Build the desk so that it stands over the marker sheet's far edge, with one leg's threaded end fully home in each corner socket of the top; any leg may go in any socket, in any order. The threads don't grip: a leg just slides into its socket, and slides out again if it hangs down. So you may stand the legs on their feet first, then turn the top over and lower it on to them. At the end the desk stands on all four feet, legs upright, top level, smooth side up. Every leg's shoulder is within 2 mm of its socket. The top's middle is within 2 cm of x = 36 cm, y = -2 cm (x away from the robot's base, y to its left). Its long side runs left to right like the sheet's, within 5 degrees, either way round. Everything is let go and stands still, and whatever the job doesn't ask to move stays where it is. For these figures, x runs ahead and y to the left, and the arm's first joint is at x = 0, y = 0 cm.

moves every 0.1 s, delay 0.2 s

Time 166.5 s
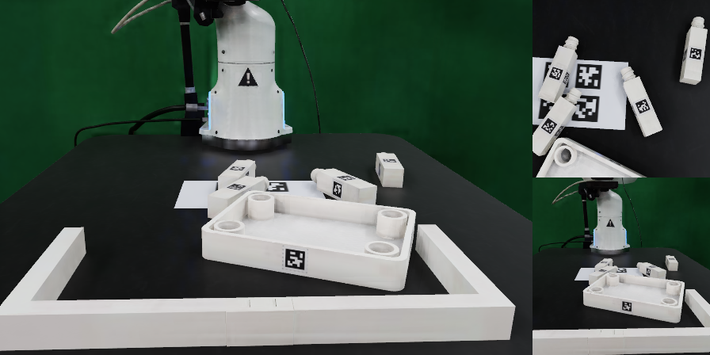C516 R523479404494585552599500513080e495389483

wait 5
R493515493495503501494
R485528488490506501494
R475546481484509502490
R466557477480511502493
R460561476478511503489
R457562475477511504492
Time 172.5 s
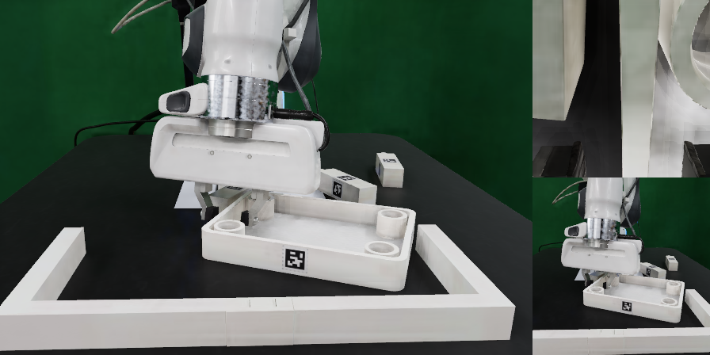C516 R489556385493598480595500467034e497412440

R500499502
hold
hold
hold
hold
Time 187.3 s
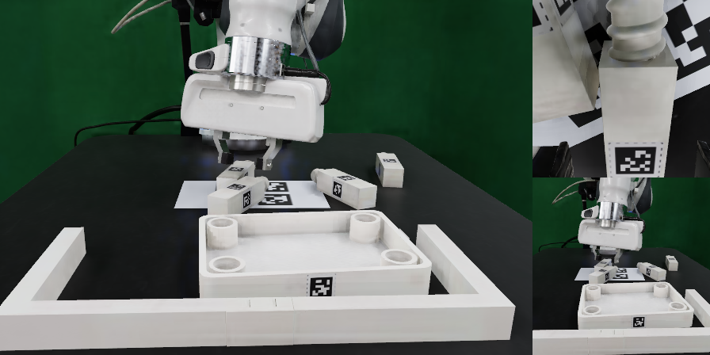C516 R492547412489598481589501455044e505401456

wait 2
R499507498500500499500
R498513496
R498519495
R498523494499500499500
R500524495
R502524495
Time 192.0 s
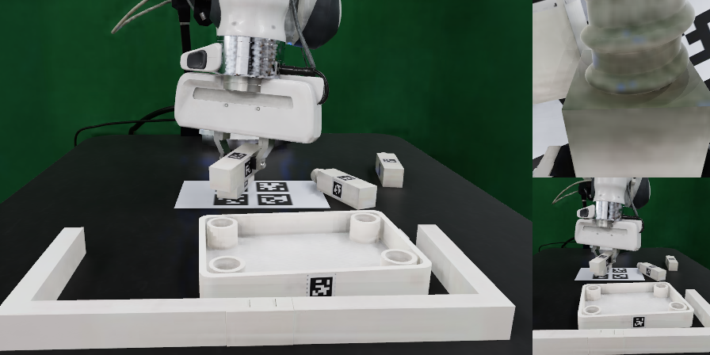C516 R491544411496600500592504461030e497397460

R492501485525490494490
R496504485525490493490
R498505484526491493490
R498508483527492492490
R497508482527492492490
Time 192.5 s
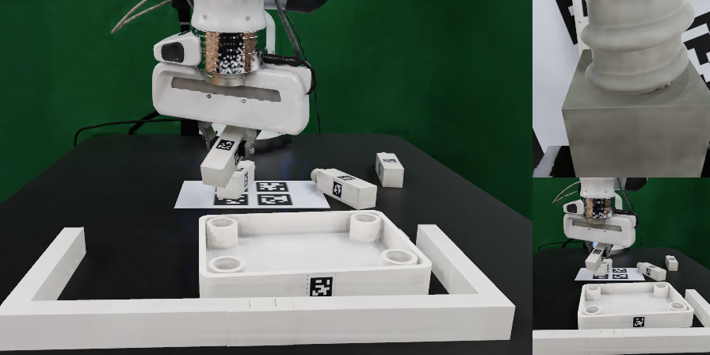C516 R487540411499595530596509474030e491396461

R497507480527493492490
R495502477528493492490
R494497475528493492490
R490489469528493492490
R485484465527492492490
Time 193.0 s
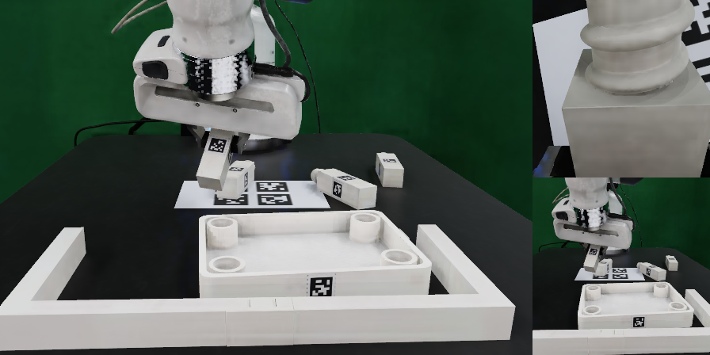C516 R485538408500582557598511485030e491401453

R485489467527491492490
R487497471527491492490
R492505478528491491490
R496510482529491491490
R499511484529491492490
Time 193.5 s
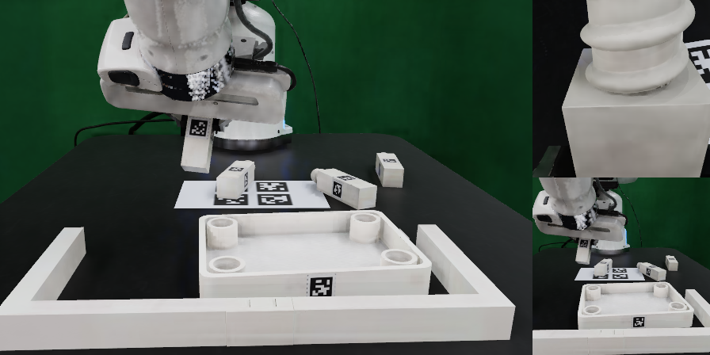C516 R479529402498560580600508496030e490412441

R500511484529492492490
R499514484526493494490
R499518484524494495490
R500518486517496496490
R502516488511498495490
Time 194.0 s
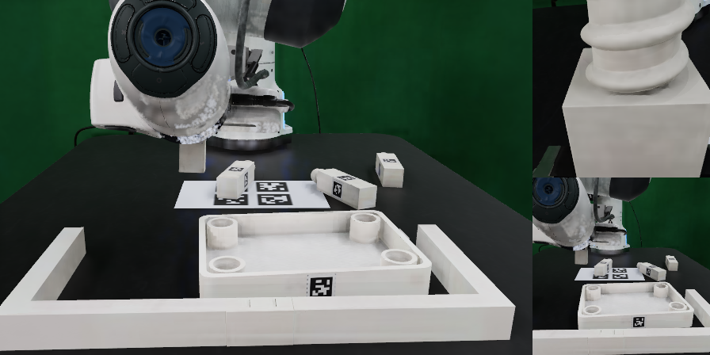C516 R477530399491529595600504508030e491427428

R503512490506499495490
R504507492504499495490
R504504493503500495490
R504504494502500495490
R503505496502500496490
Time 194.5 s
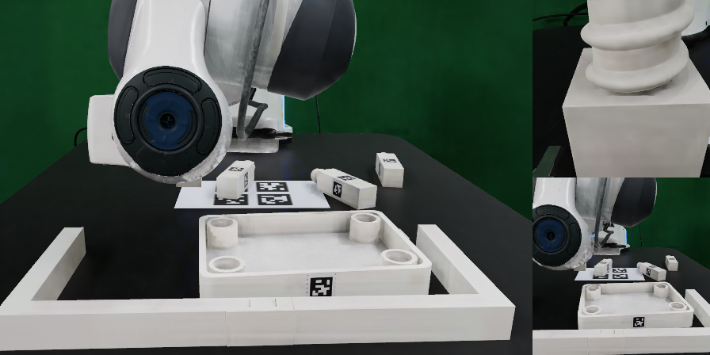C516 R477532398490523597600503509030e491435424

R502507498502500497490
R501506499
R500504500
hold
hold
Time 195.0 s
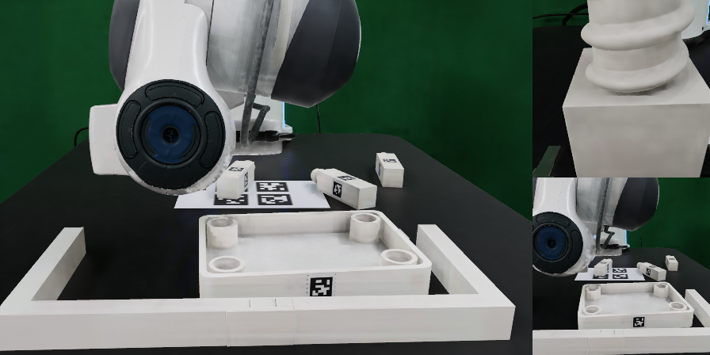C516 R477534397491521597600499510030e491437423

R501496500
R501496500
R501497501
R501497501
R501497502
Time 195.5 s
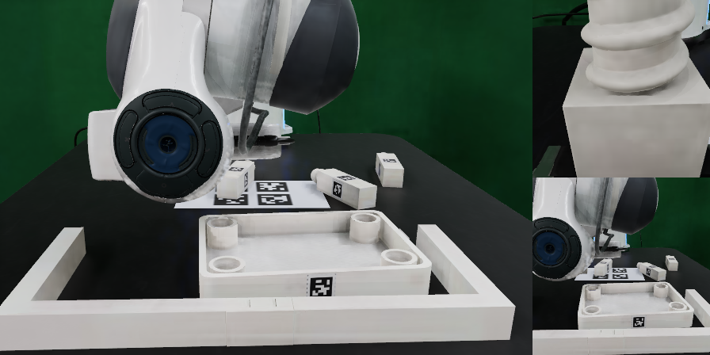C516 R477534396491522597600499510030e491438423

R501497502
R501498502
R501498502
R501499502
R501499503
R501500503
R501500503
R501500502
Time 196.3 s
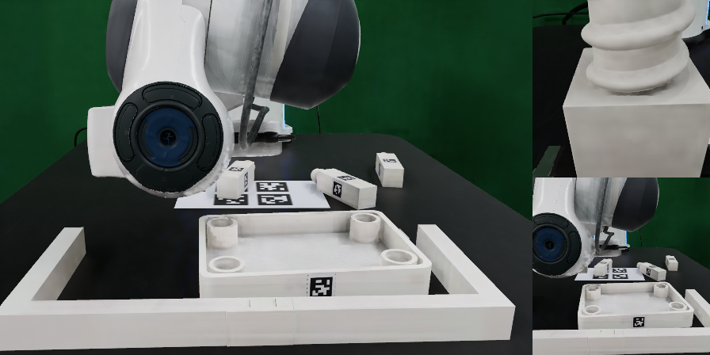C516 R477534396491522597600499510030e491438423

hold
hold
hold
hold
hold
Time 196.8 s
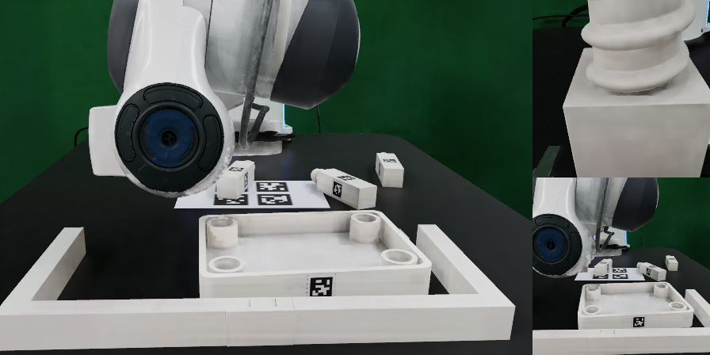C516 R478533397491521597600499510030e491437423

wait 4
R499502510
R498502520
R497501534
R496499545
R495498551
R495497554499501501490
R495501545
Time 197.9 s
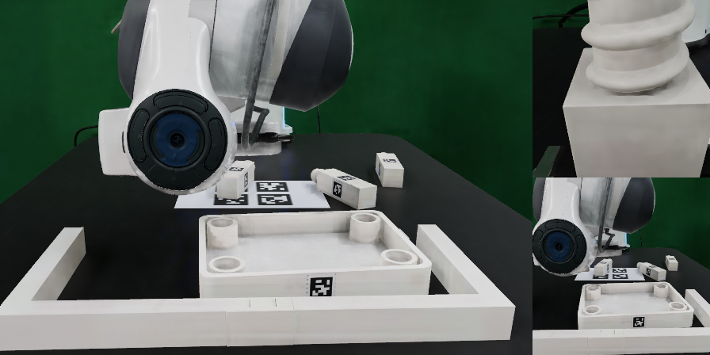C516 R477536409491521597600499509030e491431426

R495506535
R496514520
R496521509
R496522502
R496522498
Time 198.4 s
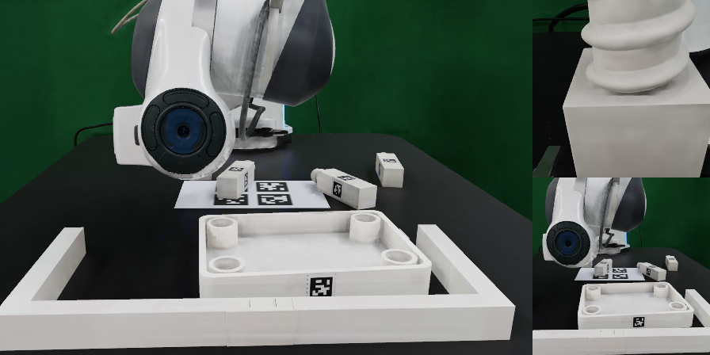C516 R477539420492522597600499509030e490426429

R497520497
R497517496
R497513495
R497510493
R497508492
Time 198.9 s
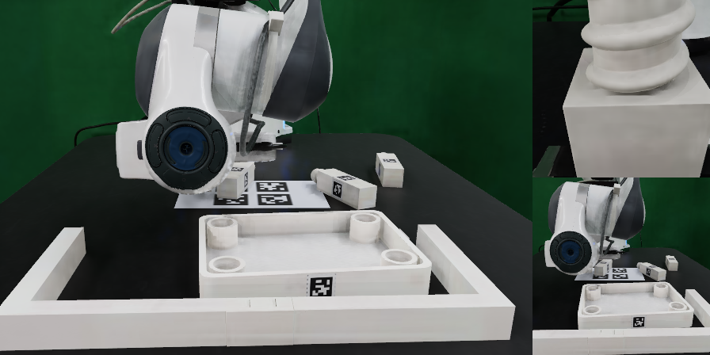C516 R476543421491522597600499509030e491428428

R497508492
R497508492
R497507492
R497507493
R497506494
R498504497
hold
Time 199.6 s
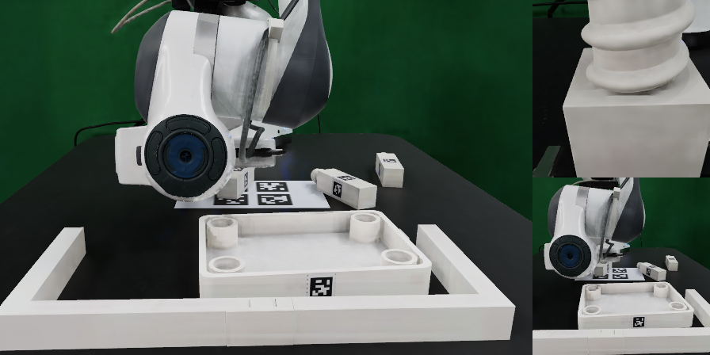C516 R476544420491523597600500509030e491429427

hold
hold
hold
R500501500500500500523
R500501500500500500523
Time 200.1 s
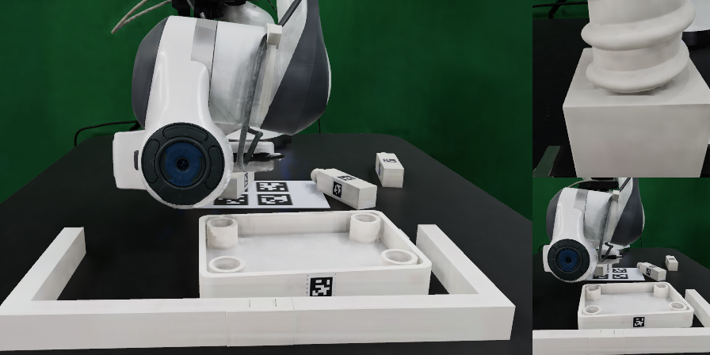C516 R476544419491522597600500509033e490431426

R500500500500500500515
hold
R501497501
R501496500
R501496500
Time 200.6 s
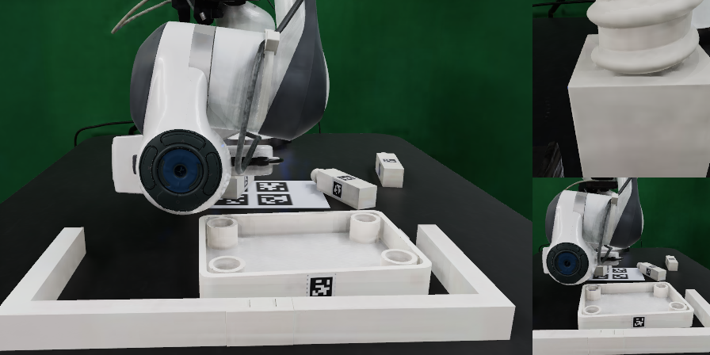C516 R475545419491522597600500509051e490431426

R501496500
R501496501
R501496501
R501496501
R501497501
R501497501
R501498502
R501499503
R501499503
R501499503
R501499503
R501499502
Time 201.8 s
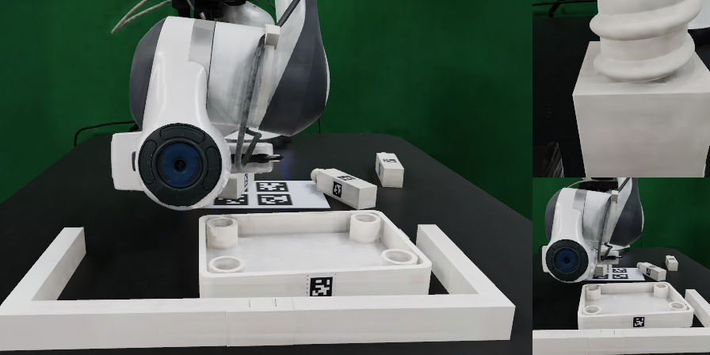C516 R476545419491522597600500509051e490431426

hold
hold
hold
hold
hold
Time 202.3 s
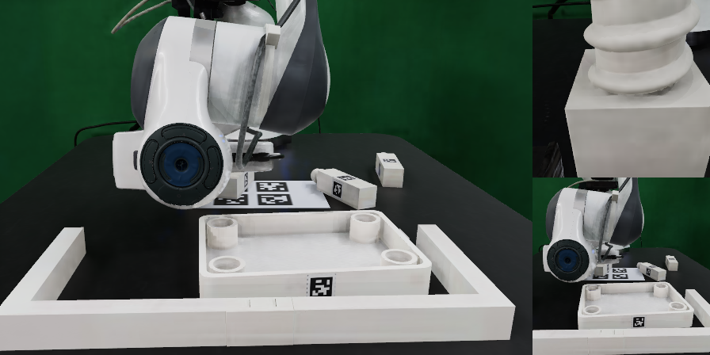C516 R476544420491522597600500509051e490430427

hold
R501497485
R502492470
R504477463494501500500
R507463460488503499500
R508450468482505499500
R508438476477507499500
R511443497474508499500
R513453518472509499500
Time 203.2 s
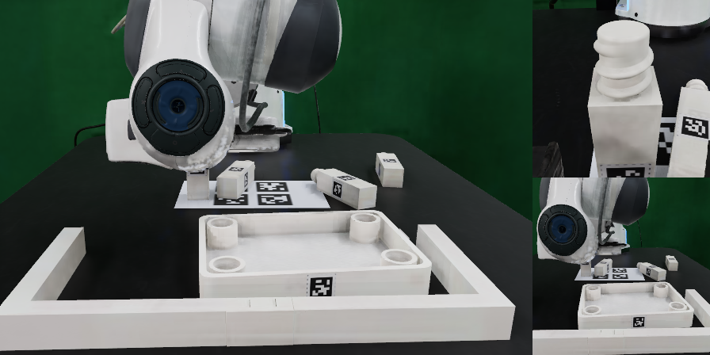C516 R479530407494538592600501506051e490419436

R517471546472510499500
R519484564473511499500
R521496575473511499500
R522503579472511500500
R520508571471510501500
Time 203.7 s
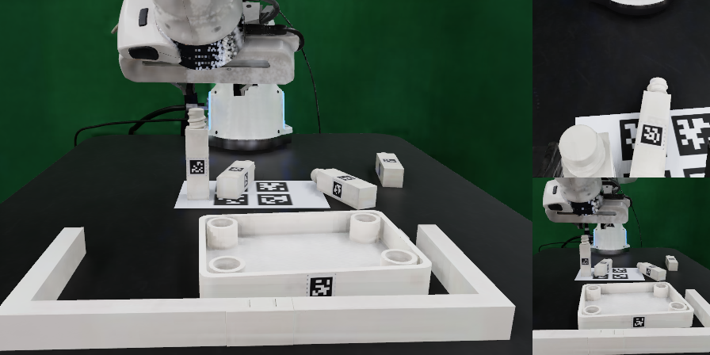C516 R485521422504566575600500495051e489398461

R519511561471510501500
R514516539470509502500
R510520519470508503500
R504528493472507504500
R501534475473507505500
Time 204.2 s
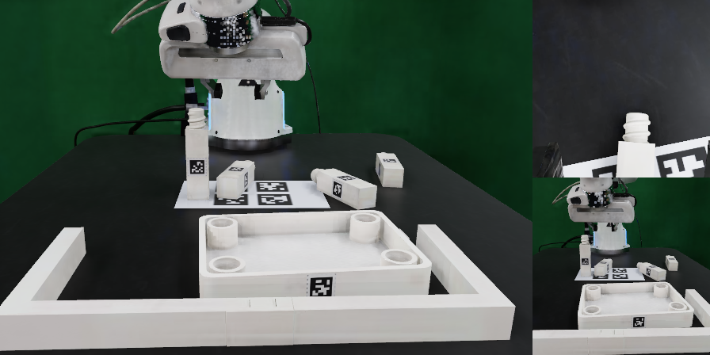C516 R490528441508586550599499485051e489389483

R500540475480505505500
R501546482486504504500
R502546491493502503500
R503545496
R502533495
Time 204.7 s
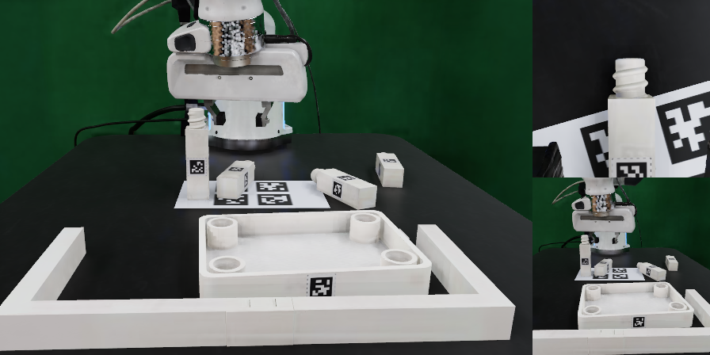C516 R490540438506597524597499478051e489389481

R501522492
R500512488
R500506485
R501504484
R501504485
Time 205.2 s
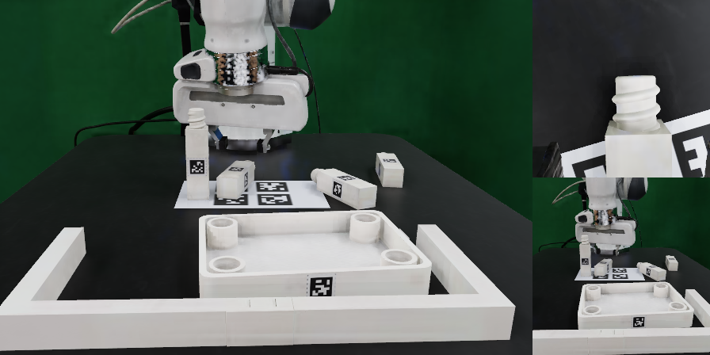C516 R491547440504597524597501477051e492393468

R501504487
R500505492
R500505497
R500503500
hold
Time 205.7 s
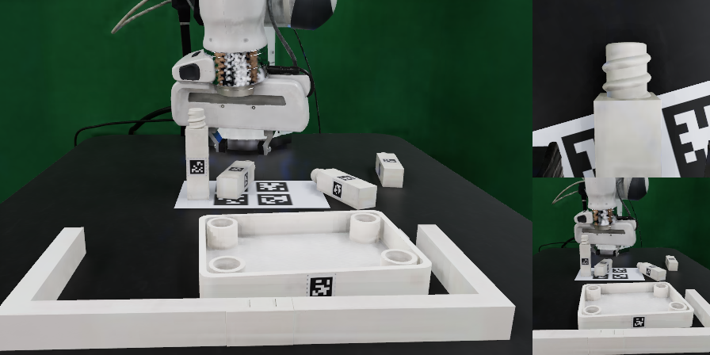C516 R491548436505597523598500479051e492394467

hold
R500498501
R500497501
R500497501
R500497501
R500497501
R500497501
R500497501
R500501501
R500505501500501500500
R500512503
R500518504
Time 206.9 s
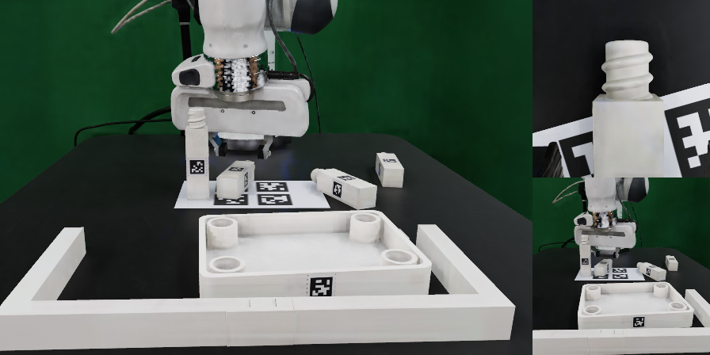C516 R491549436505597524598500478051e492395464

R499523506
R498526507
R497524506
R497521504
R497516501
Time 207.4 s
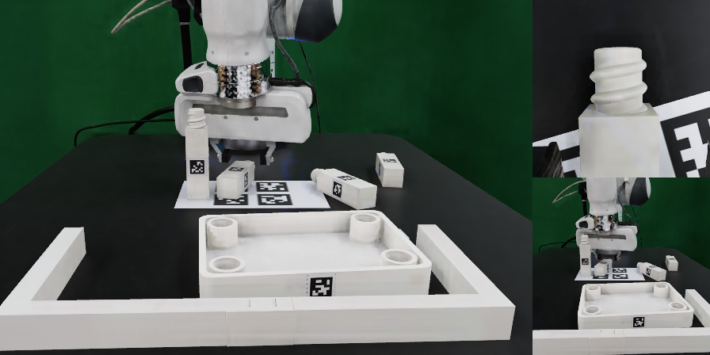C516 R492552438505597523598500478051e493397460

R498512499
R498509498
R499508498
R499508498
R499508498
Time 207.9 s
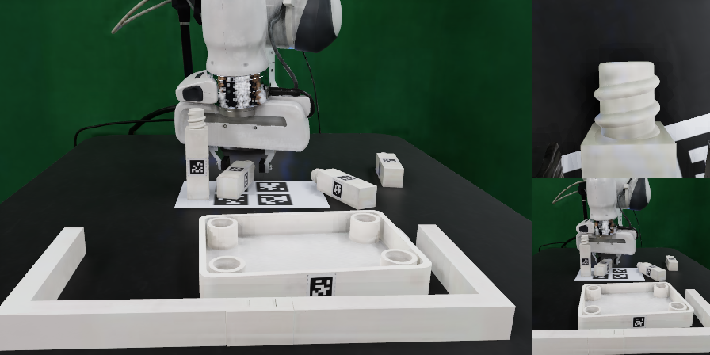C516 R491555439505597524598501478051e492399456

R498507498
R498506499
R499504500
R500502500
hold
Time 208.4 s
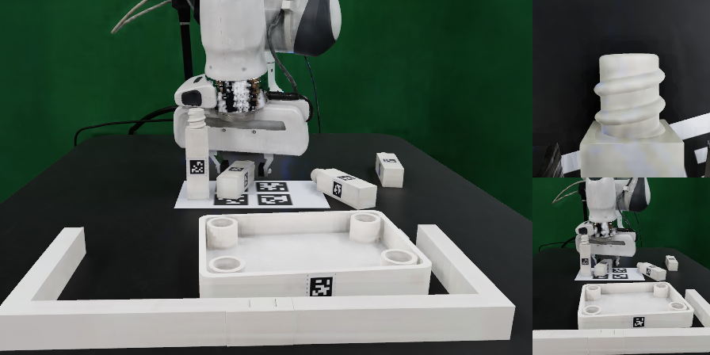C516 R491557438505597524598500478051e492400454

hold
R500497500
R500497500
R500497500
R500497500
R500497500
R500497500
R500497500
R500497500500500500466
R500498500500500500467
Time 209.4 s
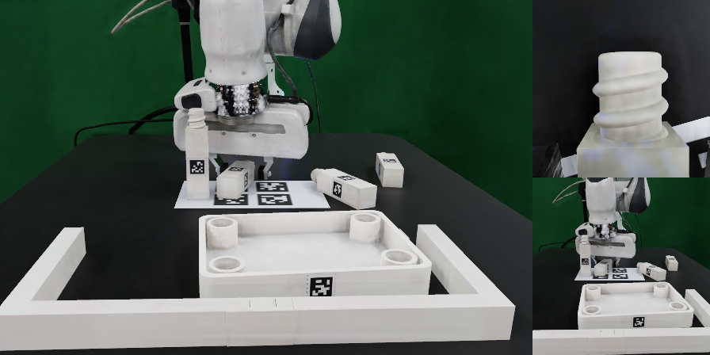C516 R491557438505597524598500478045e492401453

R500498500500500500480
R500498501500500500489
R500499502500500500489
R500499502501500500489
R500491502
R500483502
R516478500
